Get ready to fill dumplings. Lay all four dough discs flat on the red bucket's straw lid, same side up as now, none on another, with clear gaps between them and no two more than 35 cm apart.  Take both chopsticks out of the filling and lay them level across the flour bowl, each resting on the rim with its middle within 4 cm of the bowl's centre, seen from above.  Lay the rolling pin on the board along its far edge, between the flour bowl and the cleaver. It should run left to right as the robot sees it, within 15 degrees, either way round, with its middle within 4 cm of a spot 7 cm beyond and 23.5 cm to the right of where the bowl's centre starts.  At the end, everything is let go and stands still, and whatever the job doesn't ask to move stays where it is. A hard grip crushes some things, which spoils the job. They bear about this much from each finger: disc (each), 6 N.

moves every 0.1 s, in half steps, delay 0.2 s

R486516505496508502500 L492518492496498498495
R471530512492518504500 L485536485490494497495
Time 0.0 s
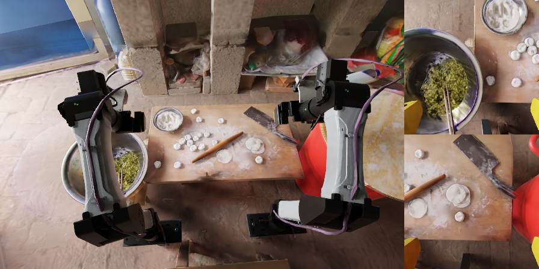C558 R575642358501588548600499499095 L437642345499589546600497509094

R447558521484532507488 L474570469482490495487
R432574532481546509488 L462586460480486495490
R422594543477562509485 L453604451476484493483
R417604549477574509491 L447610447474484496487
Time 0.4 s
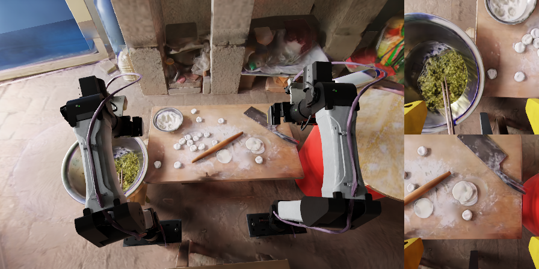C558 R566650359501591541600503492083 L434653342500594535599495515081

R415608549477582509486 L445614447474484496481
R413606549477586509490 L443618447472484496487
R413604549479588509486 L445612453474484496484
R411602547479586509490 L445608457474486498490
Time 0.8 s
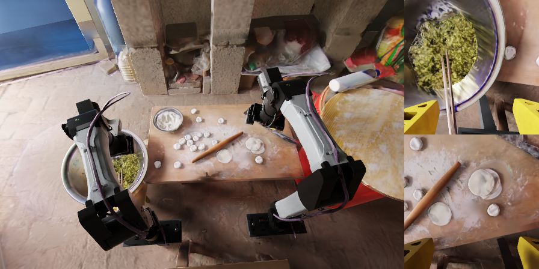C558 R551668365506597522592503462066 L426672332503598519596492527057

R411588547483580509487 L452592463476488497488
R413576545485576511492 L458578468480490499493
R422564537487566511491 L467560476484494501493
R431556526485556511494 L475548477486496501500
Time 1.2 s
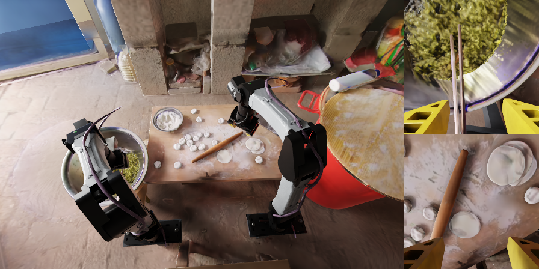C558 R538687371509599505572497431050 L419689326506600505593493537042

R445544517486544509494 L483528483490498501500
R457534511488536507500 L489514487494500500500
R472518502492524504500 L497506490
R484508497494514500500 L501504490
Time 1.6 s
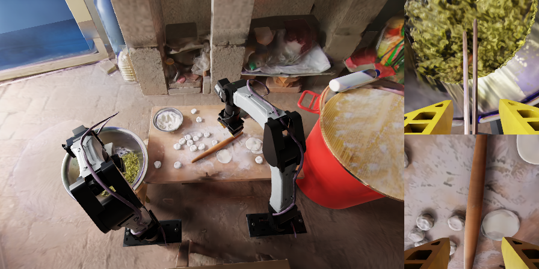C558 R529696375504600498554496416042 L416694325504600502592495539039

R492500494496506500500 L503504488
R494500494 L503504488
R496502492 L503504488
R498502492 L503502490
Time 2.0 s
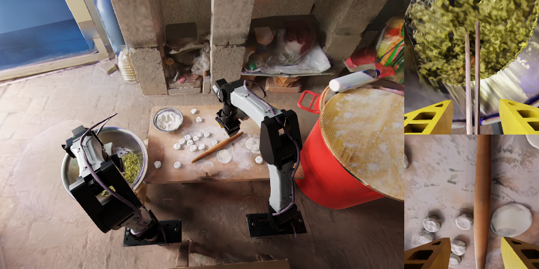C558 R527696375502600497549497413042 L415695325504600502592496538039

R498502494 L504502492
R500502494 L504502494
R502502494 L502500496
R502502494
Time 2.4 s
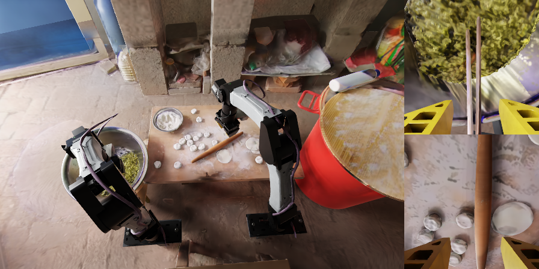C558 R526696375502600497549496413042 L415695324504600501592496538039

hold
hold
hold
hold
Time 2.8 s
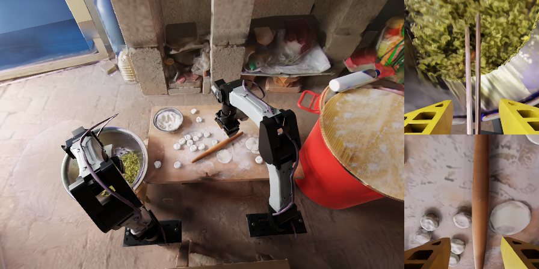C558 R526697375503600495549495413042 L416695323505600500592495538039

R504524498 L498518500
R508546494 L498538498
R509574489 L496562496500500500495
R508586494 L492572500502500502495
R502580506506500502500 L488566509506500506500
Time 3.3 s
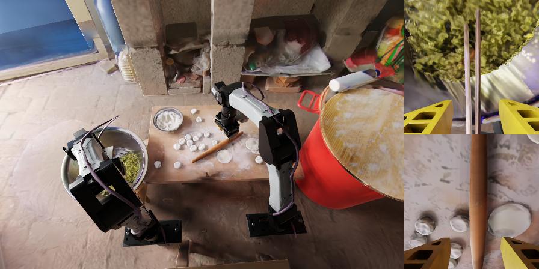C558 R528703372504600493549492413042 L417700321507600498592494539037

R497574514508500504500 L485556515508502508500
R497562516508500504500 L483540519510502507500
R499550512506500502500 L483532519508500508500
R499530510506500502495 L487518517508500508495
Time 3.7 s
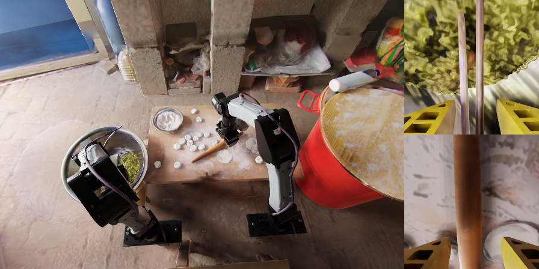C558 R528714371504600493549492413042 L417710320508600497592494538035

R500516508504500502495 L489508515506500506495
R502512504502500500494 L491502513504500504494
R504510500502500500494 L493500510504500504494
R506510500500500500494 L494500508504500504494
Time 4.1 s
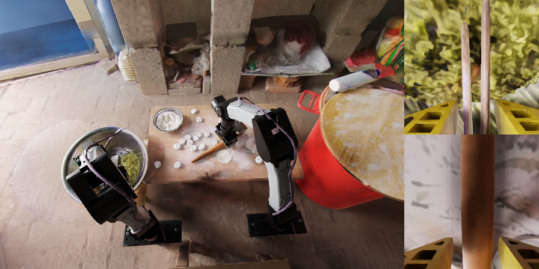C558 R527716373503600495549494413037 L416712321506600499592495538030

R506510498500500500494 L494498508504500504494
R506508498500500500494 L496498506502500502494
R504506500500500500494 L498498504502500502494
R502502502500500500494 L498498504502500502494
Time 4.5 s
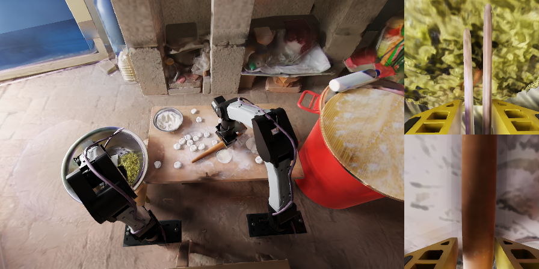C558 R527718373503600495549494413028 L416713322505600500592495538021

R502498502500500500494 L500498502502500502494
R500498502500500500494 L500498502500500500494
R500498500500498500495 L502498500500500500494
R500498500500498500495 L500498500500500500495
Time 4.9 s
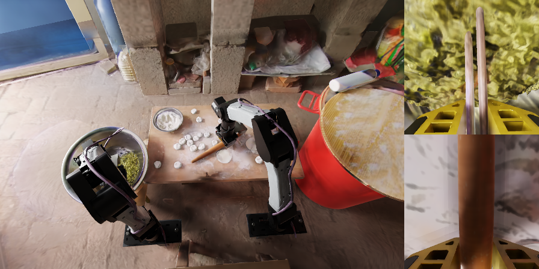C558 R527718372503600495549494413024 L415713322505600500592496538013

R500498500500500500507 L500498500500500500495
L500498500500500500495
L500498500500500500495
L500498500500500500495
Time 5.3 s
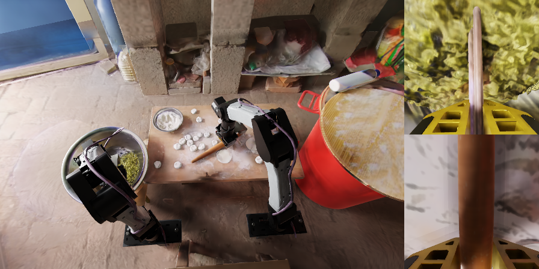C558 R527718372503600495549494413024 L415713322505600500592496538007

L500498500500500500495
L500498500500500500507
R498486504504500502500 L500484500
R496472508508500504500 L500468500
R498450506508500504500 L500442502508500504500
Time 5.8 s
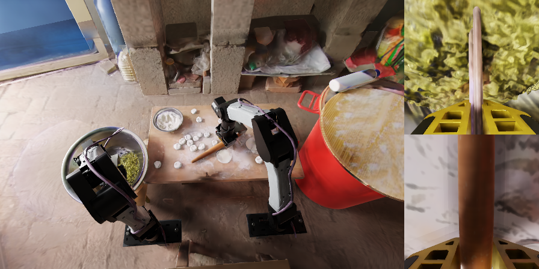C558 R527718372503600495549494413024 L415712322505600500592496538007

R498426506506500502500 L496420506516500507500
R498410504 L496416506523500509500
R496402506504500502500 L498422502520500507500
R500414502 L502444502518500503500
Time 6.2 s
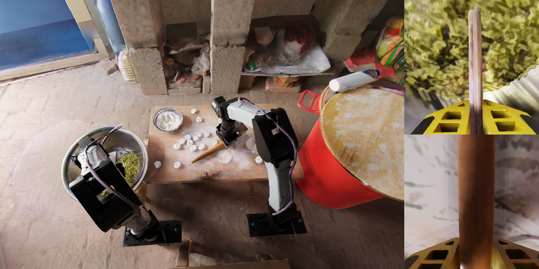C558 R527714373503600494549493413024 L415703322500600506592498538007

R504430496500500500500 L504458504514502499500
R506452492 L502474508510502497500
R504462494 L499484510508502498500
R502466498 L499490510506502498500
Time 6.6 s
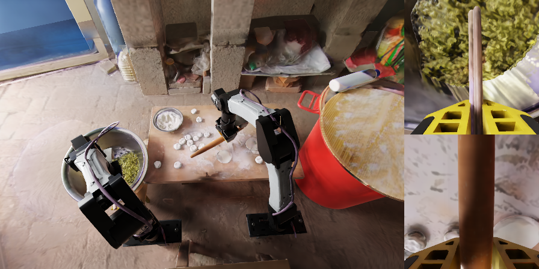C558 R527707373504600493549492413024 L416696321498599511592497539007

R498466502506500502500 L497490510506502500500
R498466506508500504500 L495490512506502500500
R496466506508500504500 L495490512508502500500
R498470508508500504500 L495492510506502500500
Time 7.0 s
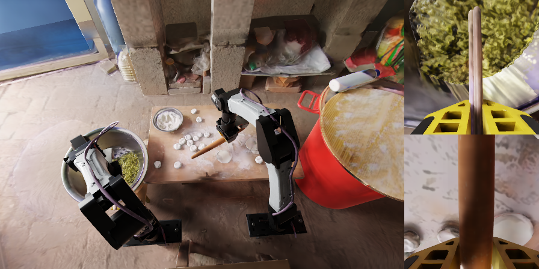C558 R528706372505600491549490413024 L416695321499599512592497538007

R496478506506500502500 L496496506
R498490504 L498498504
hold
R504504498
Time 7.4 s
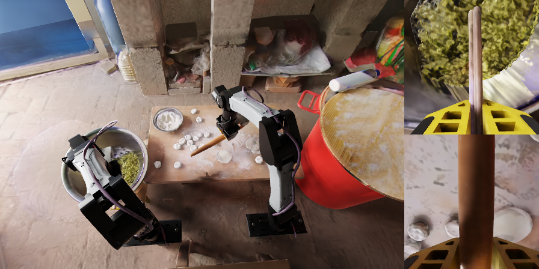C558 R527702373503600496549495413024 L415694322499599514593495537007

R502504500
R502504500
R502504500
R502504500
R502504500
R502504500
R500504500
R500504498
R499500516502506502500 L509496517502500502500
R500496534506512502500 L516490535506502502500
R498490568514522505500 L530482568510506503500
R500492596520532505500 L540476594514506505500
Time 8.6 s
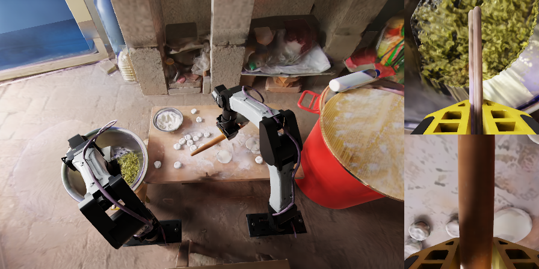C558 R527701374503600497548496412024 L416694323499599515593495537007

R503502624524544507500 L551474619518506507500
R502510640529552508500 L556474631522504507500
R501520650533556508500 L556480639522502507500
R501526652535558510500 L554484643525500509500
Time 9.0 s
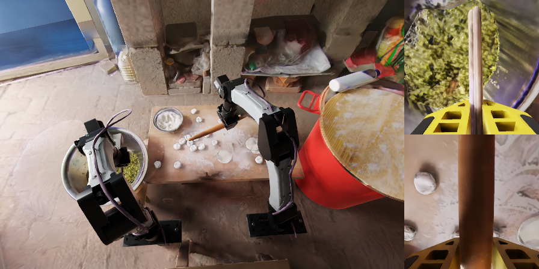C558 R527698390500600508532508406024 L425690340500598522596495527007

R500534642533554510500 L553492645518498507500
R500536632531550510500 L553496647514498507500
R501536612529544508500 L551502649512498505500
R500534598526538506500 L553510645512498505500
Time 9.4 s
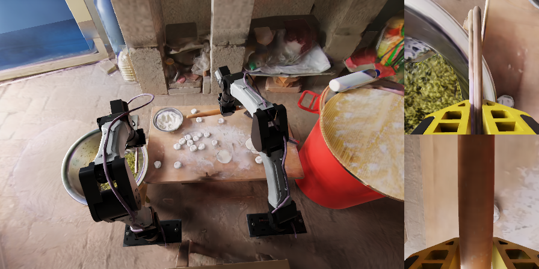C558 R527702410500597524506523403024 L436689362500596529598494520007

R500530576520530505500 L554518641510498505500
R500524566518524505500 L556522639508500506500
R503518546512516503500 L554522629508500506500
R504514532510512503500 L549522617508500504500
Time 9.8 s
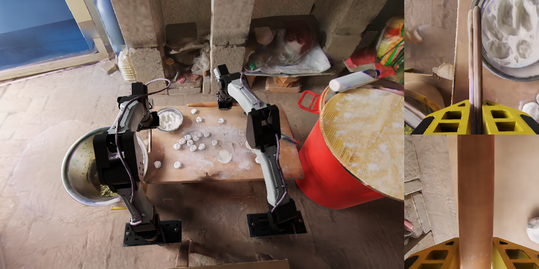C558 R527706421502595532492532406024 L446692385501595532599494516007

R503512524508508502500 L540520596506498504500
R501512520506506502500 L535518582504498504500
R501512518504504502500 L527518556
R501514518 L522518541
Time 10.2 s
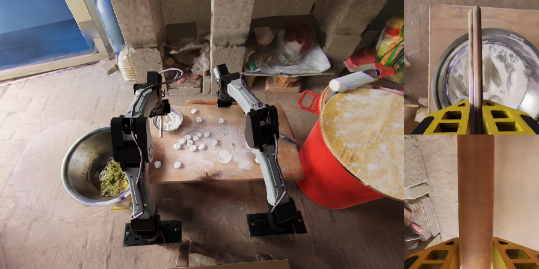C558 R527706422503594534488534407024 L453695404502593537599493513007

R501512516 L513516517496498504500
R501510512 L504512506496498504500
R500504506 L502512498496496504500
R498498504 L502510498498496504500
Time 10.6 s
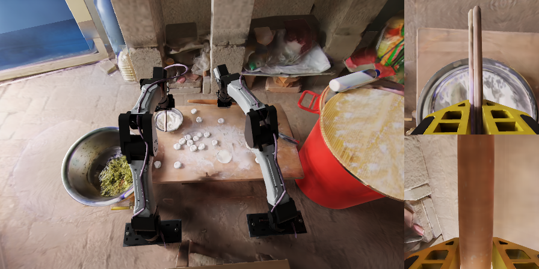C558 R527708424503594535487535407024 L456696409502593537599493512007

R498496502 L502508502498496506500
L502510502498498506500
L502508502
L502508500
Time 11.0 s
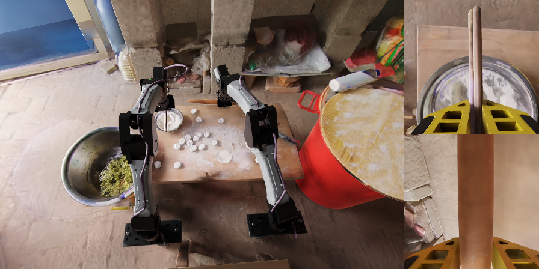C558 R527708425503593536486536408024 L456697409500593537599494513007

hold
hold
hold
hold
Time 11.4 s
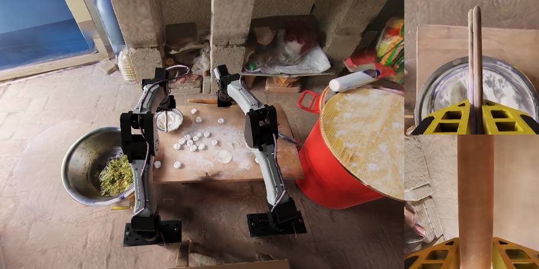C558 R527708425503593536486536408024 L456697409499593536599496513007

hold
R498518502496500500500 L500520500
R496538504490500501500 L500540500
R496550502488500499500 L500554500
R500562492482500499500 L500558498
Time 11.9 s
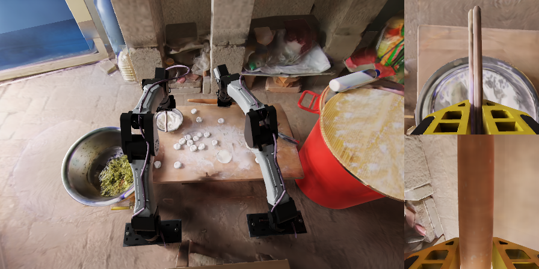C558 R527708426502593537486537408024 L456698409499593537599496513007

R503560482480500499500 L500546500
R503546484482500501500 L500536502
R501528484486498503522 L500522502504500498523
R499518486490498503522 L500514502502500498523
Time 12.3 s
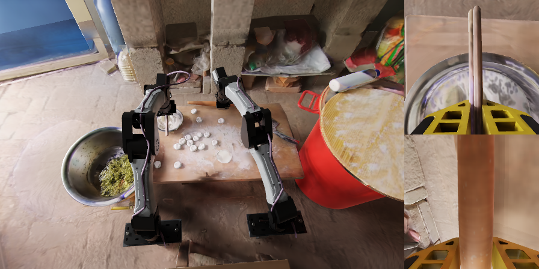C558 R527715427504595532486532406024 L456706409499594535599496513007

R499514484490498503514 L500512500500500498515
R497514484490498503500 L500510498
R497514484490498503500 L500508498
R499518484490498503500 L500508498
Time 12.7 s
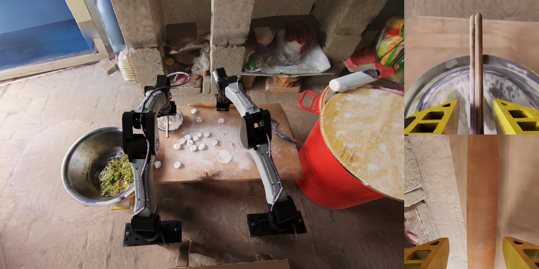C558 R527715427503595532486532406045 L456706409499593536599496513029

R499524482490498501500 L502508498
R501522486492498500500 L502508496
R503520488492500498500 L502508496
R502510494 L502506496
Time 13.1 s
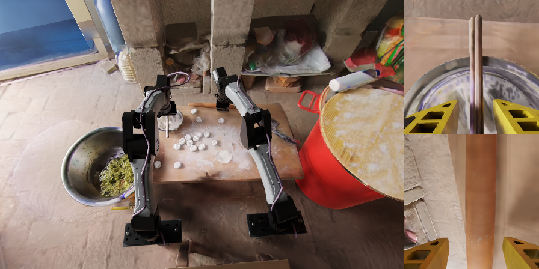C558 R526716426502596529486529405045 L456707409499593537599496514029

L502504498
hold
hold
hold
